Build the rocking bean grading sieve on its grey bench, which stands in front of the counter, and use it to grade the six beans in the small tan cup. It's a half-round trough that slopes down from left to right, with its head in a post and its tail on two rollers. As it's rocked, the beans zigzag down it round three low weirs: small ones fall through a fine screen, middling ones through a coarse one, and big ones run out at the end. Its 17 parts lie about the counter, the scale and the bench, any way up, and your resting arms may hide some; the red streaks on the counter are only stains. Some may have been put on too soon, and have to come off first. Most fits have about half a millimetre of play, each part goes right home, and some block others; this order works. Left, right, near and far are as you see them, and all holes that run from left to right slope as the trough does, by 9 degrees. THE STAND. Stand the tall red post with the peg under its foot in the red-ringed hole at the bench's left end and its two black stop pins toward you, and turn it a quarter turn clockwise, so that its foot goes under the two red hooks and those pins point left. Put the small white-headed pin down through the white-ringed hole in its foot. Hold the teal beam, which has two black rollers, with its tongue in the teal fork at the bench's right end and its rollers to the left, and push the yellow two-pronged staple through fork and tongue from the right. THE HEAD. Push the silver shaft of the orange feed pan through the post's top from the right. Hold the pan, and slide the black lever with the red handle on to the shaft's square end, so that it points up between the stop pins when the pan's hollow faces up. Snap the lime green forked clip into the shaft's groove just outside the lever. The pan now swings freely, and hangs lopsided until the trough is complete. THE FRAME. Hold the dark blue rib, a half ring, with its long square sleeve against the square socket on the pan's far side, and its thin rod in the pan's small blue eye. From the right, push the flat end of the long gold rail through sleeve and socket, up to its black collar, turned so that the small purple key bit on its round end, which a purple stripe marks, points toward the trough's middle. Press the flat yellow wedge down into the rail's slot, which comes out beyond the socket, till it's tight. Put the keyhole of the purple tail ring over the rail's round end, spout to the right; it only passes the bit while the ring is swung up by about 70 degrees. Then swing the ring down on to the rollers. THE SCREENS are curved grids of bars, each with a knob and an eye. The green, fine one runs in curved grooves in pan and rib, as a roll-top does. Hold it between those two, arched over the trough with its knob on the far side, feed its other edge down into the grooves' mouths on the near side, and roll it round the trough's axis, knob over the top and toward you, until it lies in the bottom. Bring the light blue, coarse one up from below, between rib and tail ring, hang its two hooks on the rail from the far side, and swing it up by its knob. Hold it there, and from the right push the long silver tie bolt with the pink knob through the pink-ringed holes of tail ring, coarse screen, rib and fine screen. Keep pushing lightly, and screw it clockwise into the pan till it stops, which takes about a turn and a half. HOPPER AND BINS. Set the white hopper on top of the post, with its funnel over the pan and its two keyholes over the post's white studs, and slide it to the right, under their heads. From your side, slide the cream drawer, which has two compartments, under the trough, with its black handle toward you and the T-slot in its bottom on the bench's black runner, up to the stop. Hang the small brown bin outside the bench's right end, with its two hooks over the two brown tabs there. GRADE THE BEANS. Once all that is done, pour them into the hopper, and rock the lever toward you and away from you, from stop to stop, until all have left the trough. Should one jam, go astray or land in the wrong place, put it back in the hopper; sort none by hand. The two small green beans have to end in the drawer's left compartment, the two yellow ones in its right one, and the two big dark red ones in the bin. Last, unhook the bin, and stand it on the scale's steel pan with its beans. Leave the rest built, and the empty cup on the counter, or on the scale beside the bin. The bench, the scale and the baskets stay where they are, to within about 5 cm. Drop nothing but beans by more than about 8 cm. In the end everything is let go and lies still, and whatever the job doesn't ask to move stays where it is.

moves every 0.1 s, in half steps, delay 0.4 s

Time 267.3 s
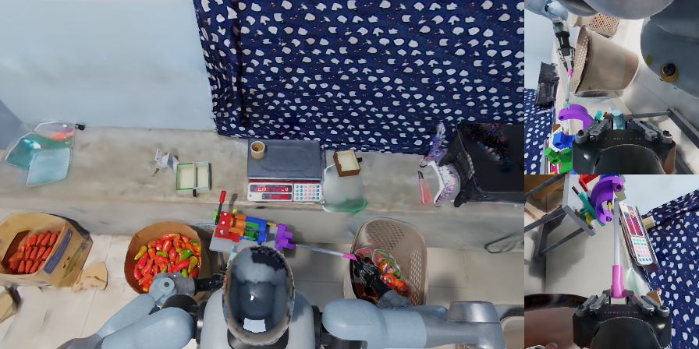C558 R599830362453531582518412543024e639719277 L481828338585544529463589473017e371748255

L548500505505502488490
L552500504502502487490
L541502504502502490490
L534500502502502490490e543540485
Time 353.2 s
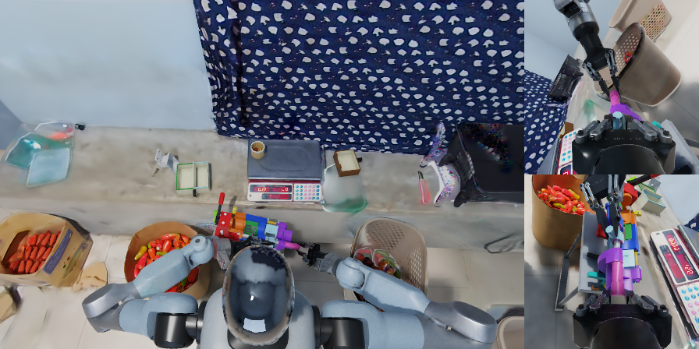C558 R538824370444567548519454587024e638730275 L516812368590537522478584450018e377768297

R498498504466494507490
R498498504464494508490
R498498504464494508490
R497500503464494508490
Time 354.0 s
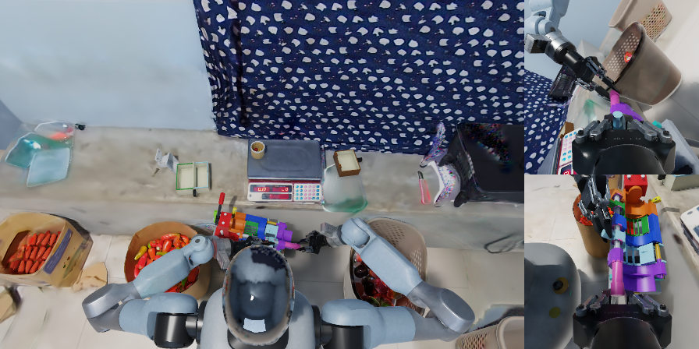C558 R537825367435576503511507599024e634746287 L516811368590537523478584450018e377768297

R496500501463494506490
R500500500500500500490
R500500500500500500490
R496496493491496502490
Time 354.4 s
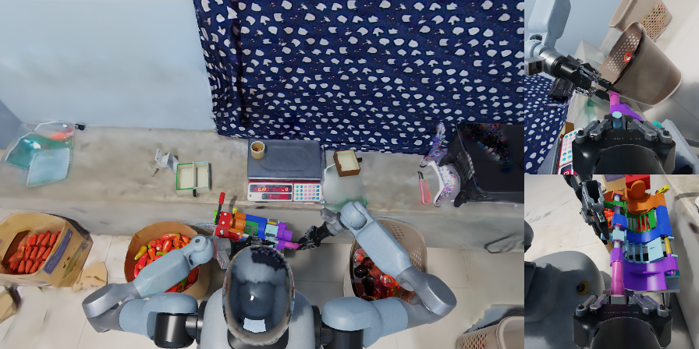C558 R537825365432571480506532594024e629753298 L516811368590537523478584450018e377768297

R499500499493498501490
hold
R497500497
R497500497
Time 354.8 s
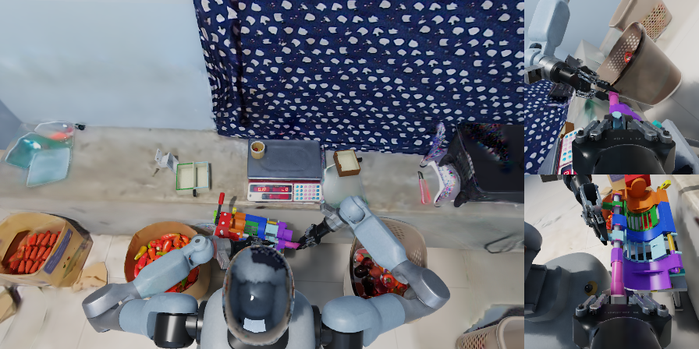C558 R537825365432568473504540592024e627755303 L516811368590537523478584450018e377768297

R497500497499500501516
R497500497499500501516
R497500497500500500514
hold
hold
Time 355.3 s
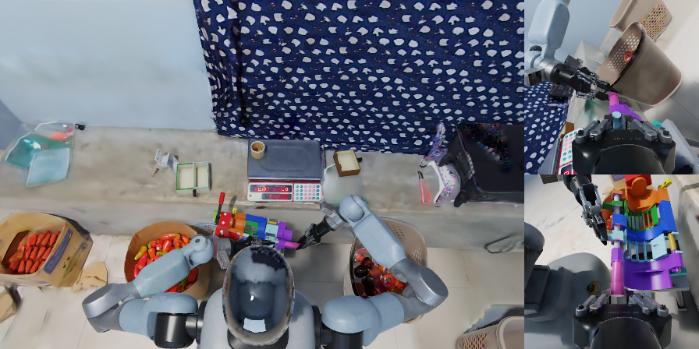C558 R537825365432568472504542591024e626755304 L516811368590537523478584450018e377768297

hold
hold
hold
hold
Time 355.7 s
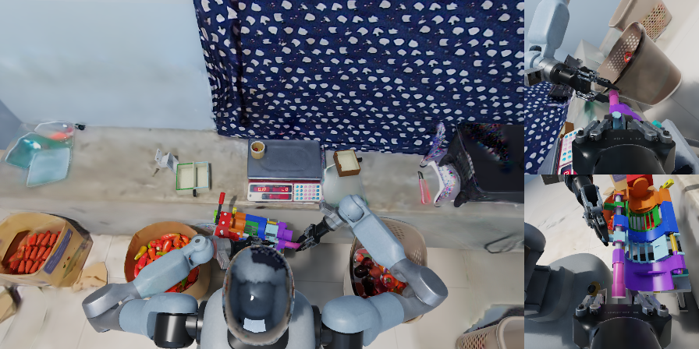C558 R536824364432567472503542591039e627755304 L516811368590537523478584450018e377768297

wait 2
R525486504
R544476507
R540476512
R529480509e517460504 L499504499507500499500
R527482506e517454507 L497508497511502498500
R531486507 L497512494510502499500
R521488505 L495512497507500499500
R517490504 L495512497506500500500
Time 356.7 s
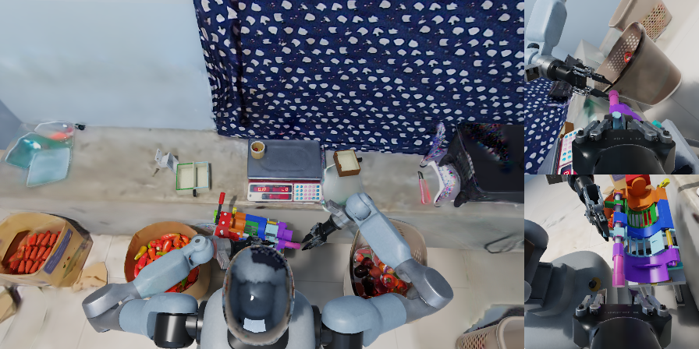C558 R542821365432567472503542591039e629751303 L516811368590537523478585452018e377768297

R515492505e508470506 L495512497
R510494505e508466509 L496510498501500501500
R507498505 L495514497508502500500
L493518495514504498500
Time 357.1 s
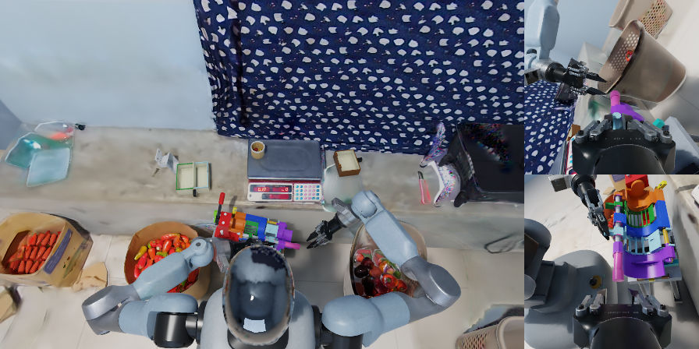C558 R547818366432568472504542591039e631745303 L516812367591533525479588458018e377768295

L493524493514502498500
Re504478507 L495520497508500500500
Re504478507 L496512498501500501510
R506500500 L499504501500500500510
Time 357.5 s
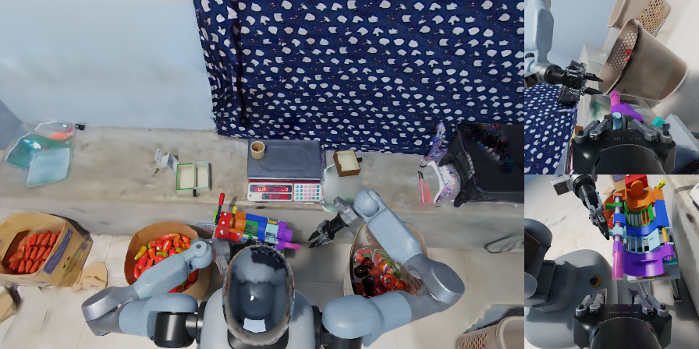C558 R549817366432567472504542591039e632741304 L516812367592531525479591464018e377768294

L499502501500500500507
hold
hold
hold
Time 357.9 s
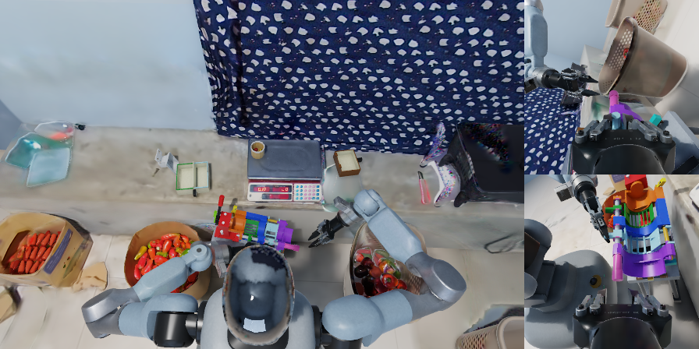C558 R549817366432567472504542591039e632739305 L515815366592529526480593469023e377768293

hold
hold
hold
hold
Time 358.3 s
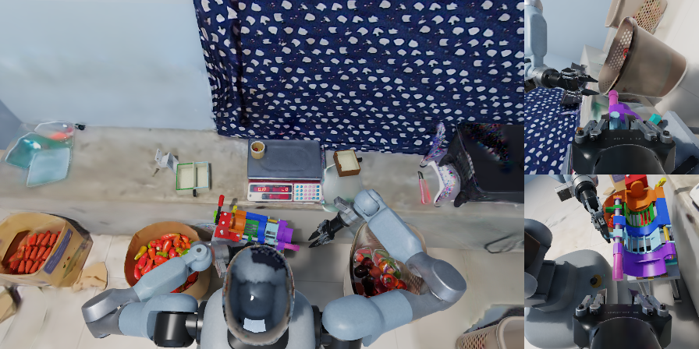C558 R549817366432567472504542591039e632739305 L515815366592529526480593469027e377768293

hold
L473490494
L445478490
L452482492
L469466501499492501495
Re502480509 L471444510497488500495
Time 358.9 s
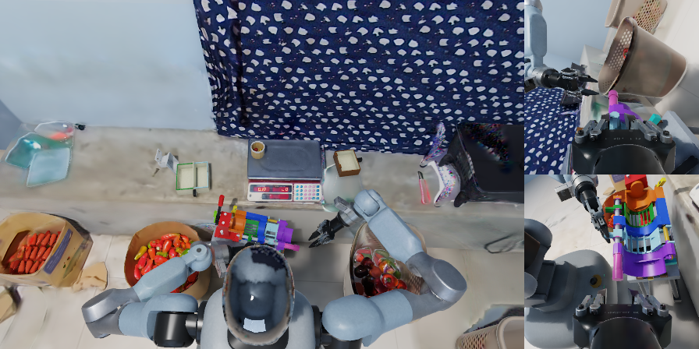C558 R549817366432567472504542591039e633738305 L514815366592529526480593469027e376767293

Re502476509 L471442510497490500500
L481442515497488500500
L485436519496486501500
L486428520497484500500
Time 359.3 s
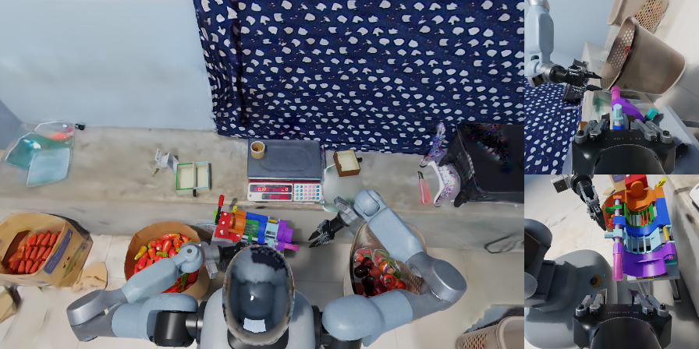C558 R549817366431567472504542591039e633738305 L505809366591529530481592467025e370758290

L492454509500492500500
Re502480509 L489458512497490500500
Re502478509 L477450528494482500500
L474438531496480501500
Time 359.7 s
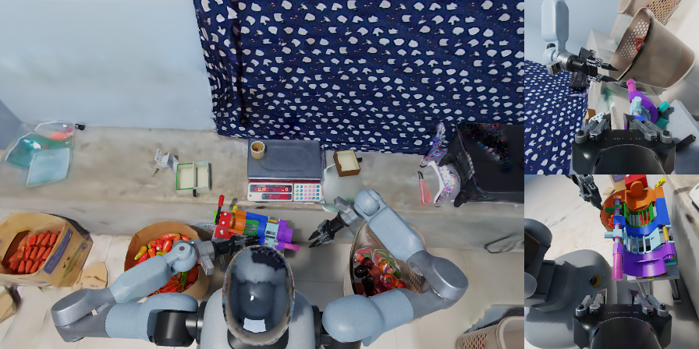C558 R549817366432567472504542591039e633736306 L500797370587531538484591462023e365747289

L486462515497488500500
L482470519497486500500
L465468536493476498500
L465464536494478500500
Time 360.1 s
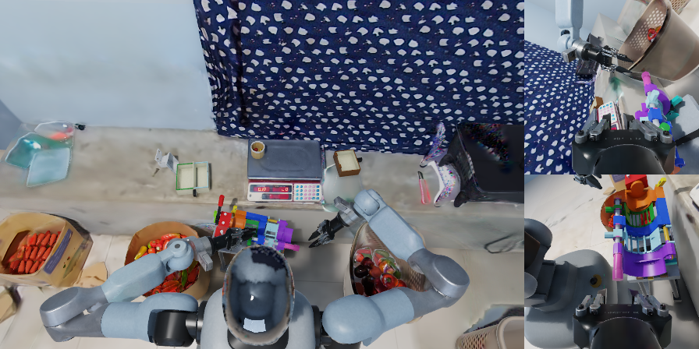C558 R549817366432567472504542591039e633733306 L496788375582532547489590458023e363739289

R517490519501506499478e504478502 L464472538494478500500
R536480537504512499478e506472497 L456474544493474498500
R542480541504512499485 L463478536496478498500
R537488545504518496500 L466482534497480500500
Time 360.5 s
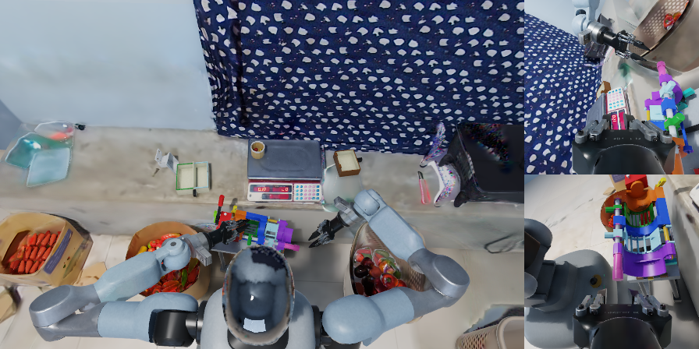C558 R549817366432567472504542591039e633733306 L489781382575534557496588453023e361731289

R538492554504522496500 L462488539494478500500
R545490562507524496500 L459486542493476498500
R545490565507524496500 L459486542495476497500
R543490560507524496500 L459488542496476498500
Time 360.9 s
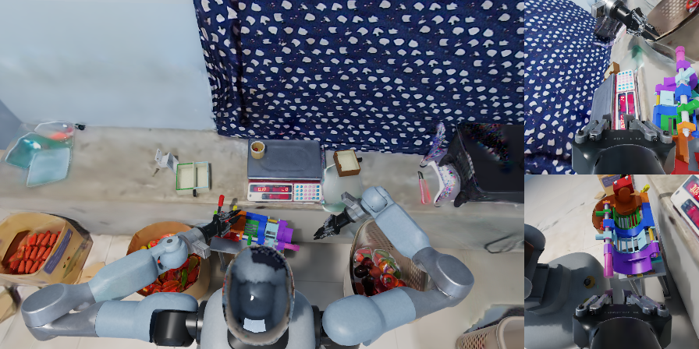C558 R555814373430569479511540591018e634729306 L481777390565536567506586449023e360725289

R542490562509524498500 L458492543494476500500
R543490560507524496500 L459492542495478497500
R543492560507524496500 L456494544495476497500
R543490560507524496500 L454496544493474498500e505548503
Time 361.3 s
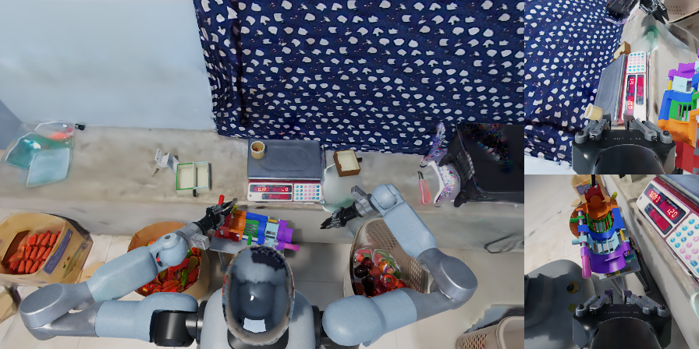C558 R564813385430571494527535590018e635728304 L471776398552539576516583446023e360724289

R545492562507526496500 L456494544495476497500
R543494560507524496500 L456496544495476497500
R544496558507524496500 L454500544493476498500
R542498559507524496500 L455498546495476497500
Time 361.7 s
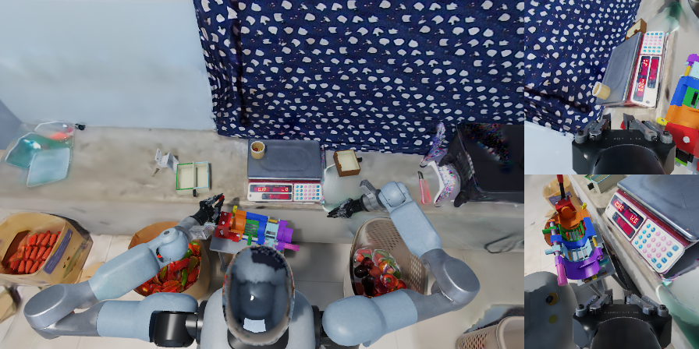C558 R573811398432573510544529585018e635728303 L462775406538542582527580446023e361730290

R541500557506524497500 L455500546495476497500
R542500559506524497500 L454504544494476500500
R542502559507524496500 L444504548494472503500e494400562
R542504559507522496500 L441506551493470501500e504396574
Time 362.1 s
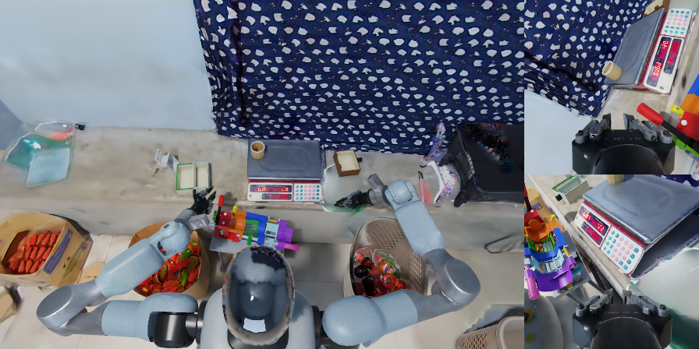C558 R582810411438574526559523577018e635728302 L452776415524546585538577448023e363738293

R541506557504522496500e495500518 L426508558491466502500e514390581
R542510559506524497500e493500519 L410512567493460504500e520402582
R541512557507524496500 L398518572493458504500e523416576
R542514556506522495500 L401516570494462505500e525438567
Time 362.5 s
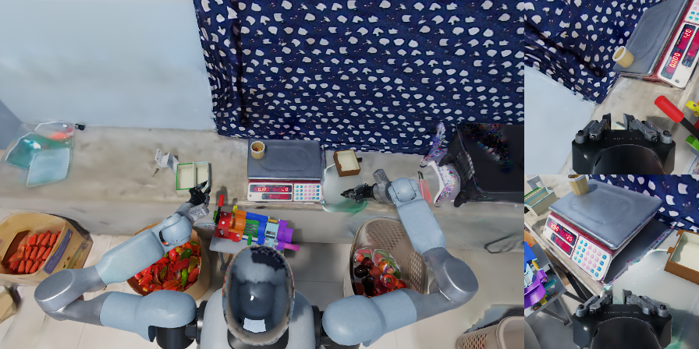C558 R592810424446574540572517567018e635729304 L446777421515549586547573450023e363729302

R538518554504522496500 L425514560496470504500
R539518556506522497500 L444524548494474500500
R541522552506522497500 L447528545494476500500
R527514533504514499500 L464518529497486500500
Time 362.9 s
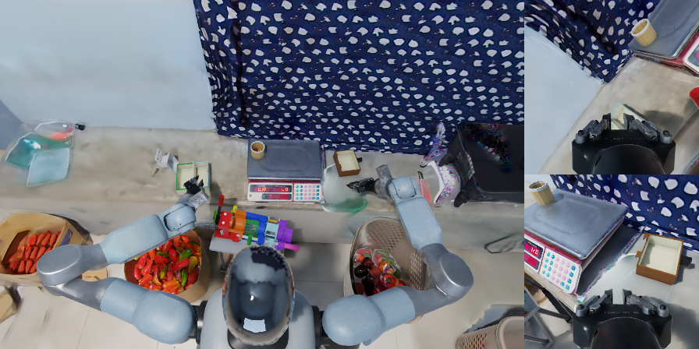C558 R601812436456573552583512554018e633730308 L433782431496554584558570458023e366716315

R524516532504512499500 L464518529497484500500e519478534
R534520547506518497500e484506530 L454528536494478500500e527474545
R537526553504522496500e480508537 L447526545496476501500
R527518533502514496500 L462514529497484500500
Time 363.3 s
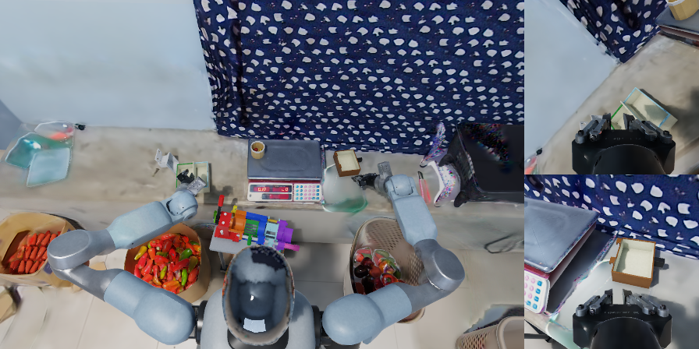C558 R609815447466571561591508541018e631734312 L422786440482557580564569466023e370713325

R525514534504512499500 L463520528496486498500
R536520546506518497500 L454528536495480497500e532480541
R538528552506522497500 L447532542493476498500e542478553
R524516532503514497500 L460512530497484503500
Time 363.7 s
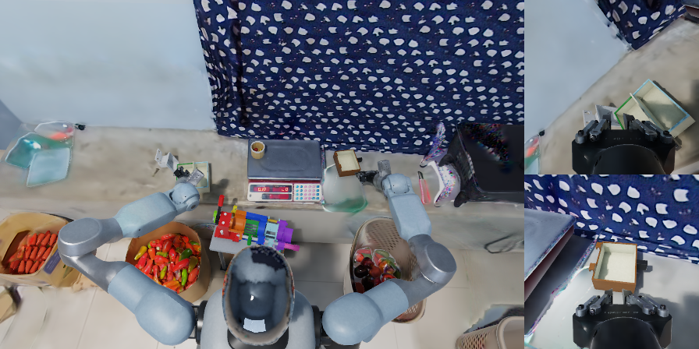C558 R616819457476570567595505529018e627736318 L413791447470559575569567474023e376711333

R511508509 L460514530499484501500
R504500502 L456530534496480498500e540492542
Re500486506 L451530541496478498500e548488548
Re500484506 L460514530496484501500
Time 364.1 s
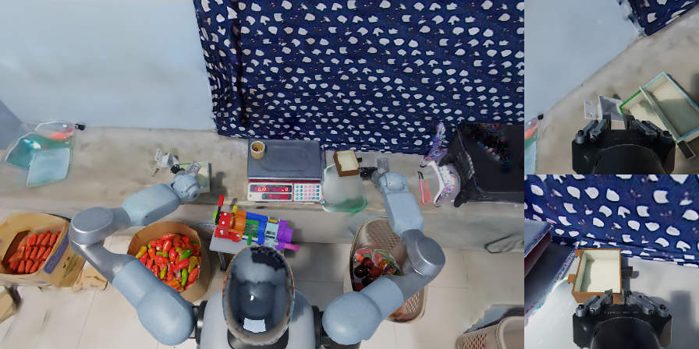C558 R622822465485568572598502519018e624739323 L406796453463563568573565480023e381709340

L465512524497486500500
L469518520496488498500
L474518518497488500500e535488527
L478512517497490500500e538480528
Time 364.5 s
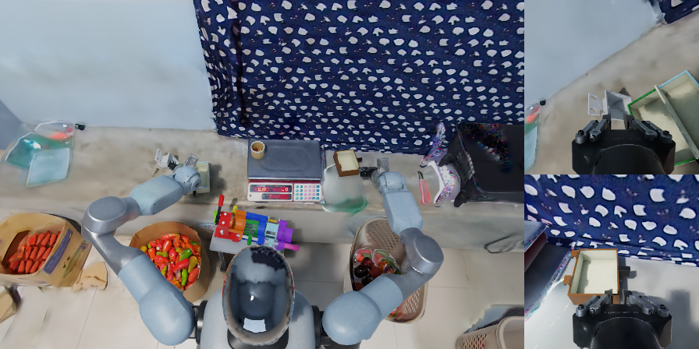C558 R623823465486568572598502517018e623739324 L399802459455565561576564488023e388708347

L479504516499494501500
L478500512500492500500
L485506508500494500500
Re501486504 L491508508497496500500e529486517
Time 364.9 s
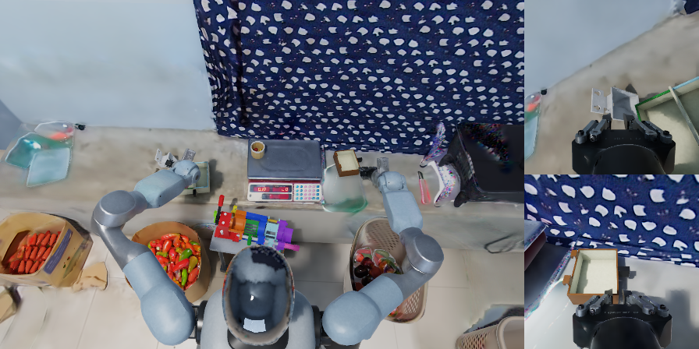C558 R623823465486568572598502517018e623738324 L394806462451567555578562493023e393708352

Re501484504 L488508508497494500500e533480519
L484498512
L487498506
L493502501
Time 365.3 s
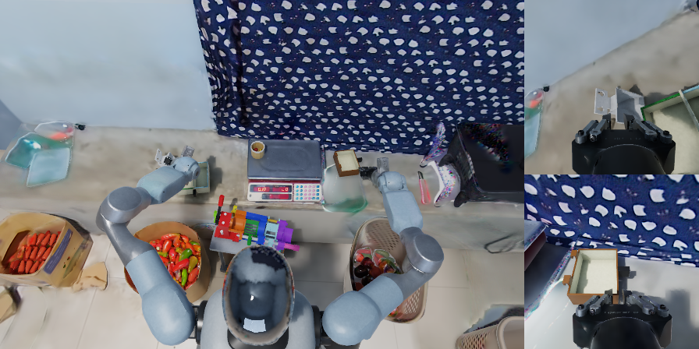C558 R623823465486568572598502517018e623738324 L391807464449568553578562496023e397707355

Le510492505
Le510492505
L500496500
hold
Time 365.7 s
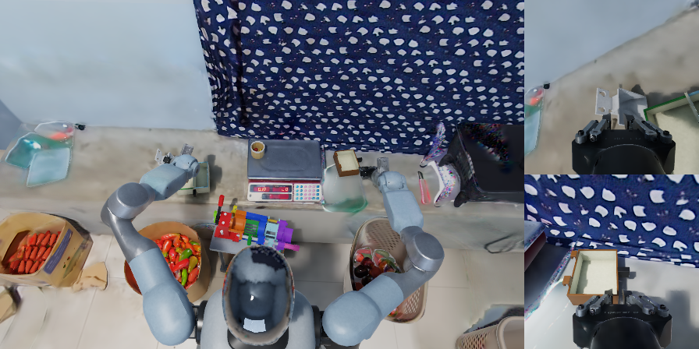C558 R623823466486568572598502517018e623736325 L390807466447568551578563497023e401705357

hold
hold
hold
hold
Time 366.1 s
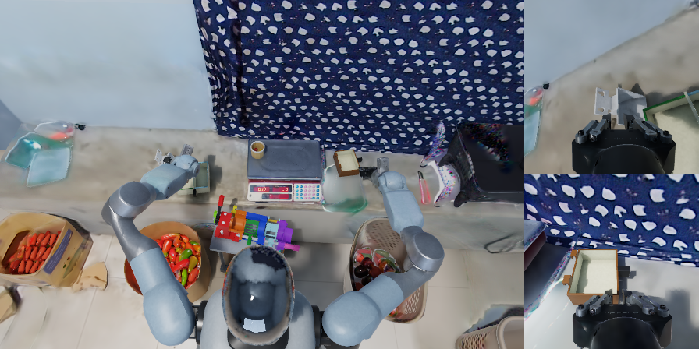C558 R623823465486568572598502517018e623736325 L390807466447568551578563497023e402704357

hold
hold
R499514517501500501494 L494516514500498500500
R498524531501500501494 L487530525
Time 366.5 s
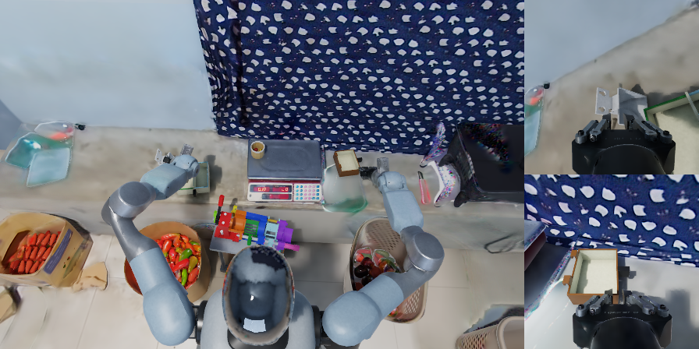C558 R623823465486568572598502517018e623736326 L390807466447568551578563497023e402705358

R497530527 L485530522
R503526519 L482522519499498501500
R502522514 L485518516e527508516
R498520513 L485516513e526504514
R498516507 L487508509
R501514504 L488506508
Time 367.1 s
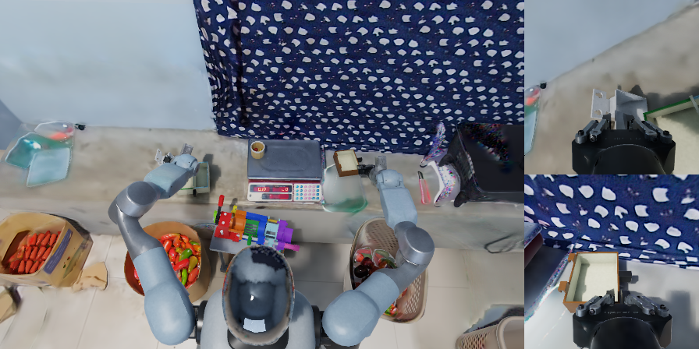C558 R623826471486567573598502517012e618739331 L388813470447569550578562497023e406708360

R500514506 L491510505
R494516508 L490512507
R495516507 L490512509e519502510
R497516505 L491510508e522500510
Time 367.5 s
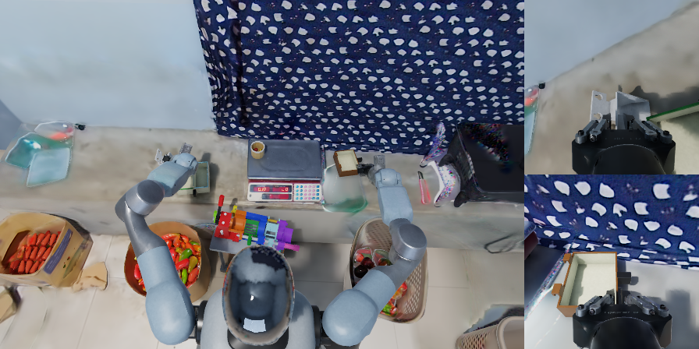C558 R623829473486567573599502517012e615740334 L386815472447568550578563497023e409710362

R500512503 L491502505
R497508500 L494498503
R499506499500500500487 L499500501500500500477
R496506498500500500487 L499500501500500500477
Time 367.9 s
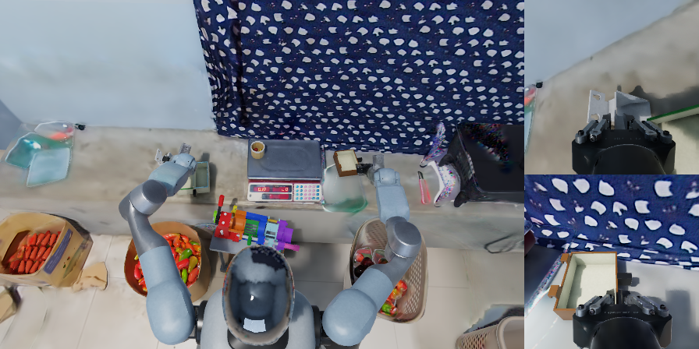C558 R622831475486567573599502517012e612741337 L385817473447569550578562497023e411711363

R496504498500500500494 L499500501500500500487
R495504497 L500504497
R495504497 L500504497
R496504498 L500504497
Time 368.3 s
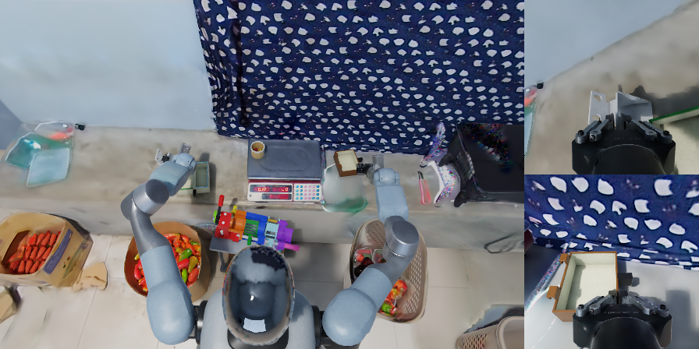C558 R623831476486567573599502517004e611742337 L384817474447568550578563497009e412711364

R496504498 L500504497
R497504497
R499504499
R497504500
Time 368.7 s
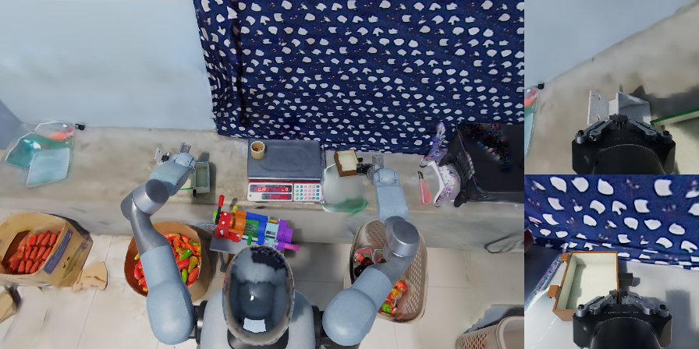C558 R623831476486566573599502517003e612742337 L384817474447568550578563497003e412711364

R497504500
R499504499
R497504497
R497504497
R495474483 L500470497
R495444467 L500438494
R490430456501498499497 L497416476504500504498
R477426451504498499497 L494412454508498506498
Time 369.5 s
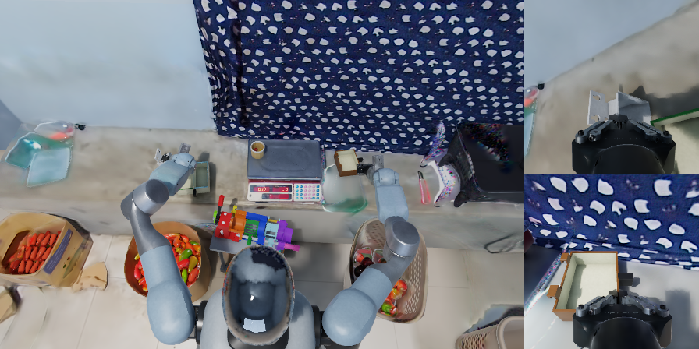C558 R623831476486566574599502517003e613741336 L384817474447568550578563498003e412710363

R468452440503496497497 L501442438505500506498
R467466439504496496497 L505456439505500506498
R467478436504498496497 L505462439504500504498
R475482463 L503472465
